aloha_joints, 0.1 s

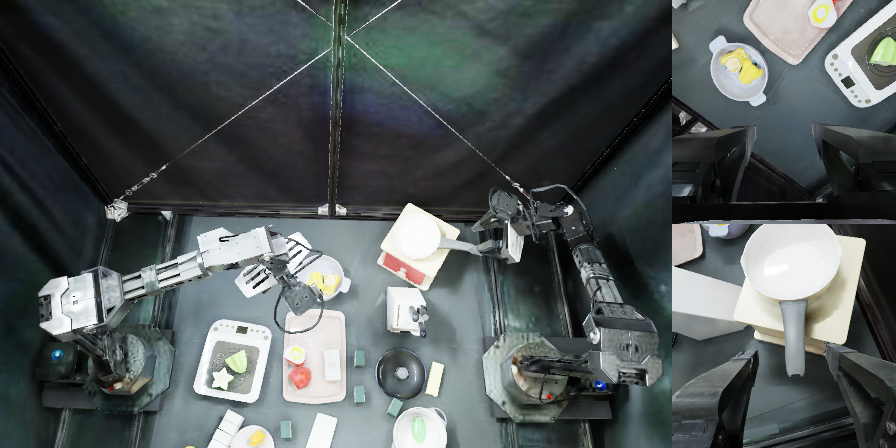R joints -95 -13 36 50 71 -96, 280 -331 198, 10 72 -69, 96 -24 -12, 51. L joints 19 3 -13 4 94 68, 150 110 282, 9 -4 -99, -64 76 -9, 46. Camera -207 8 1260, 44 -1 -90, 2 -100 2
[0.327, 0.060, -0.223, 0.078, 1.637, 1.182, 0.65, -1.656, -0.232, 0.635, 0.876, 1.240, -1.667, 0.72]

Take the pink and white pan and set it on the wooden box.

[0.327, 0.060, -0.223, 0.078, 1.637, 1.182, 0.65, -1.676, -0.263, 0.596, 0.857, 1.281, -1.644, 0.74]
